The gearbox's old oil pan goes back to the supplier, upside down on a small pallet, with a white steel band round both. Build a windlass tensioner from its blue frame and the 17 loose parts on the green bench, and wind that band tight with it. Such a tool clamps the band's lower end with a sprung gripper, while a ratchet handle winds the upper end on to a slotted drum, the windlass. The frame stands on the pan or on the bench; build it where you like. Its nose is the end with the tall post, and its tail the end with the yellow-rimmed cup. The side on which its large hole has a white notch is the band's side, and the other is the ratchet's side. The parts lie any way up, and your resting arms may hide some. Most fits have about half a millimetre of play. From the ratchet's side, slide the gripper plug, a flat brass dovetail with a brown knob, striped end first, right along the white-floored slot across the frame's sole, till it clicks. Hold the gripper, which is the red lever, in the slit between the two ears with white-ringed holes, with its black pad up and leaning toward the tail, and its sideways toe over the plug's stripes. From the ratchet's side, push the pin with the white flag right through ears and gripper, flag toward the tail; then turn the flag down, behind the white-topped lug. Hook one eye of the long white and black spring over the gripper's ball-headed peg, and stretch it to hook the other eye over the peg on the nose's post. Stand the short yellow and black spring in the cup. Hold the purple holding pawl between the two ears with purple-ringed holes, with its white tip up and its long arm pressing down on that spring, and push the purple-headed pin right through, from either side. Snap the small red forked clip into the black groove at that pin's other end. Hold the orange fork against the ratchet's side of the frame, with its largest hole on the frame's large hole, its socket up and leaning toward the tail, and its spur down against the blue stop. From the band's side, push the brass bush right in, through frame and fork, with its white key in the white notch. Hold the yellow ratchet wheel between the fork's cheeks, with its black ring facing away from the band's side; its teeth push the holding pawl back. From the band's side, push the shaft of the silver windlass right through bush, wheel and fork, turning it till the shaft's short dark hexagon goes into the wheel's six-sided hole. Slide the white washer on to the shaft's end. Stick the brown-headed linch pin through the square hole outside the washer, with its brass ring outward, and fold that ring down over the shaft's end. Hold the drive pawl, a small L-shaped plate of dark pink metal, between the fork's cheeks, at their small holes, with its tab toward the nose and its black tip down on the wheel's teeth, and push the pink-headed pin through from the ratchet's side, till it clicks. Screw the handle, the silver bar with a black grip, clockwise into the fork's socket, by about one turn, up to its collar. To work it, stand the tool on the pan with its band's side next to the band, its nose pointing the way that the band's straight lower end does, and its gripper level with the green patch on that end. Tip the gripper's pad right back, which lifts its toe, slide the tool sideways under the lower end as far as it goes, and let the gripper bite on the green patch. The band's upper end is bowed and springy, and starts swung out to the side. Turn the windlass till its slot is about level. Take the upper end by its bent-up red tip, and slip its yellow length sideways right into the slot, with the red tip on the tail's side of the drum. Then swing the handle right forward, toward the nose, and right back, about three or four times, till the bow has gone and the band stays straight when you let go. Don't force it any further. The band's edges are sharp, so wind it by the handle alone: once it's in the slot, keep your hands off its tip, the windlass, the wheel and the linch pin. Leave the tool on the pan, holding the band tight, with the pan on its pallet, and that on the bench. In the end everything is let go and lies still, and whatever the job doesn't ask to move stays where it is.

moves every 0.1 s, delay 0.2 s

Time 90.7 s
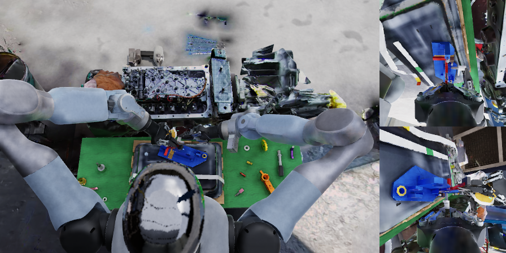C567 R491776355412548504453413516013e602669317 L492767340564573476533502594006e394644322

L500500500
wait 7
L501500501500500499495
L502501502500500497495
L503501502500500497495
L500500500500500500495
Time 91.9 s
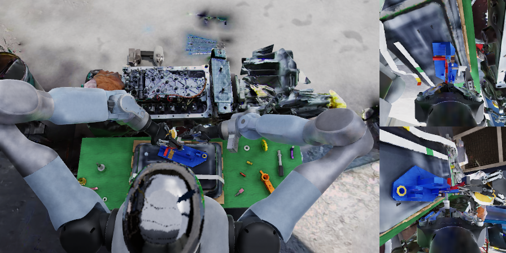C567 R491776355412548504453413516013e602669317 L492767340565572476534501594006e394645322

L500500500500500500495
hold
hold
hold
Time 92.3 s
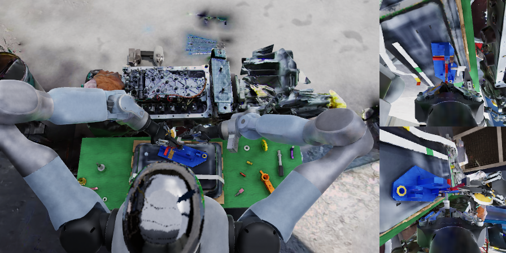C567 R491776355412548504453413516013e602669317 L492767340565572476533501594006e394646323

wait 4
L501501500
L502502499
L503503499
L504503499
L504503499
L503502500
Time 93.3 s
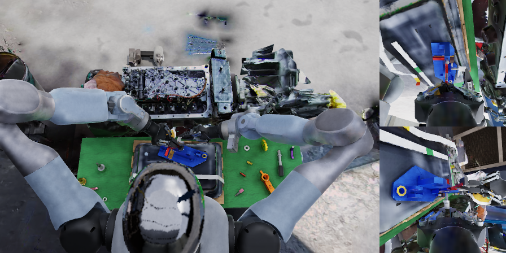C567 R491776355412548504453413516013e602669317 L493768340566572476533501594006e394646324

L503502500
L504503500
L504503500
L503503501
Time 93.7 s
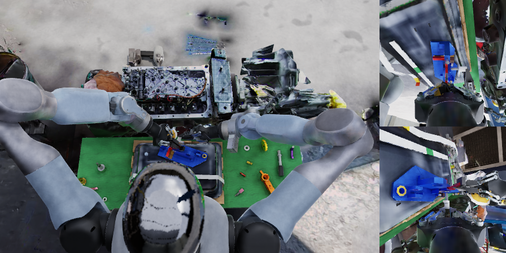C567 R491776355412548504453413516013e602669317 L494769340566571476533501594006e395647325

L503503501
L504503501
L504502501
L504502501
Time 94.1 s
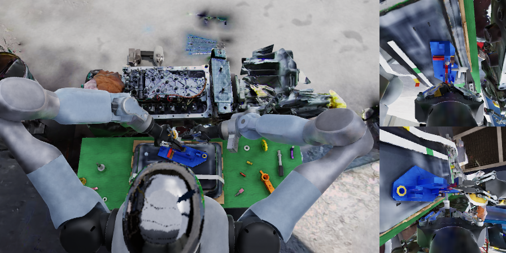C567 R491776355412548504453413516013e602669317 L495771339566571476533501594006e396648326

L504502502
L503502502
L502501503
L501501503
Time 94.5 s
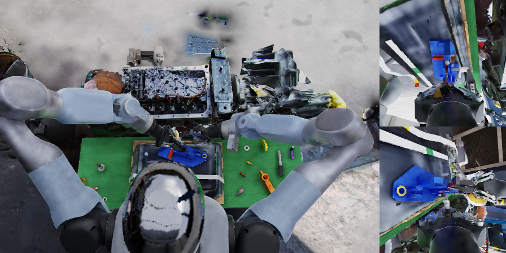C567 R491776355412548504453413516013e602669317 L496771339566571475534501594006e397648327

L500500503
L499499503
L499498503
L500500500
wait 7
L499499501500500499495
L498498501
L498498501499500498495
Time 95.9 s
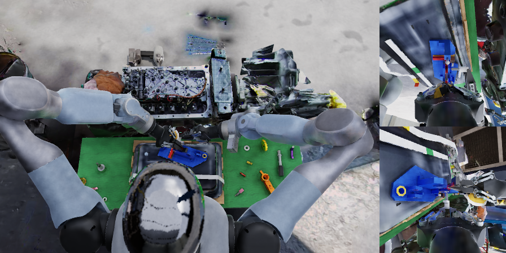C567 R491776355412548504453413516013e602669317 L496771339566571476534501594006e397648327

L498497501
L497498501499500498495
L497497501
L496498502499499498495
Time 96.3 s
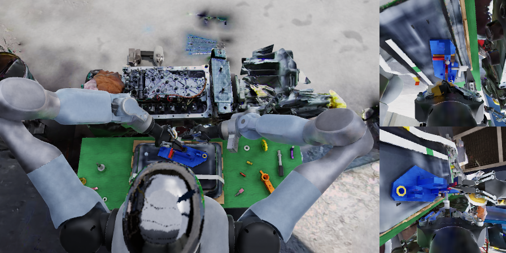C567 R491776355412548504453413516013e602669317 L496770339568569475534501594006e395649326

L497498501
L497499501
hold
hold
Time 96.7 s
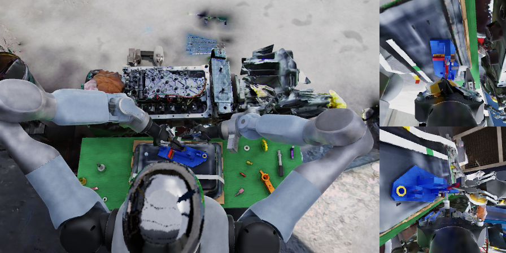C567 R491776355412548504453413516013e602669317 L495769339570567475533501594006e393650325

hold
hold
hold
hold
hold
L501501500
L501501499
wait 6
R500500499
R499500498501500499490
R499500497
R498499495
R499500496
R499500496
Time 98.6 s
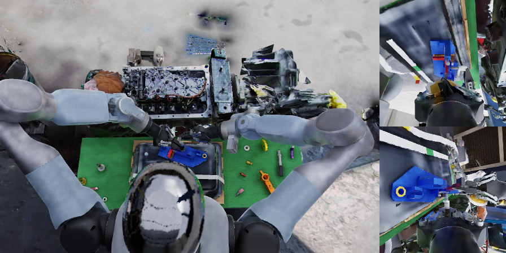C567 R491776355413549505453413515013e602669317 L495769340570567475533501594006e393650325

R499500496
R498500496
R498500496
R498500495
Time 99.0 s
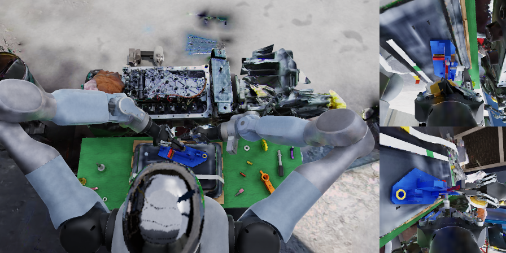C567 R491776354413549505453413515013e602669317 L495769340570567475533501594006e393650325

R498500494
R498500494
R497500493
R498500495
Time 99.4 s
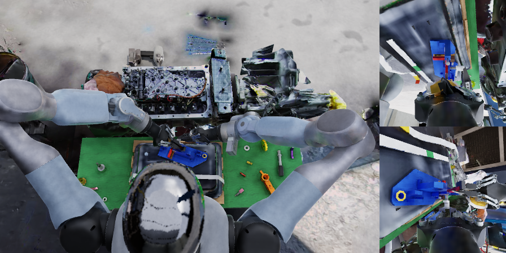C567 R490776353413549505453413515013e602669316 L495769339570567475533501594006e393650325

R498500495
R498500494
R498500493
R497500493
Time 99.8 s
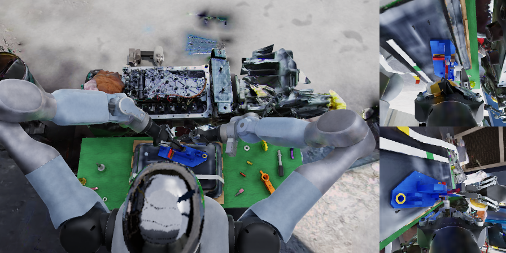C567 R490776352413549506453413515013e603669316 L495769339570567475533501594006e393650325

R497500492
R498500493
R498500494
R498500494
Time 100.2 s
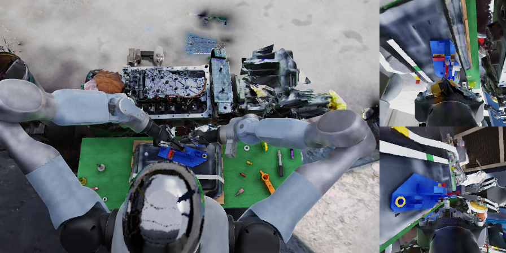C567 R490776351413549506453413515013e603669316 L495769339570567475533501594006e393650325

R498500495
R498500495
R499500496
R499500497
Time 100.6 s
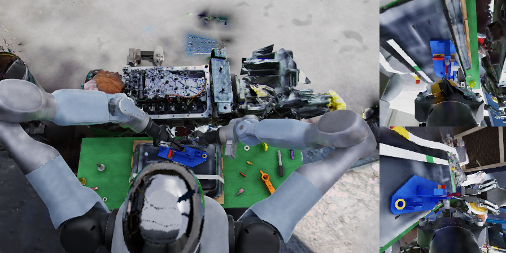C567 R489776350413549505453413515013e603668316 L495769339570567475533501594006e393650325

R499500498
R499500498
R499500498
R499500498
R499500498
R500500498
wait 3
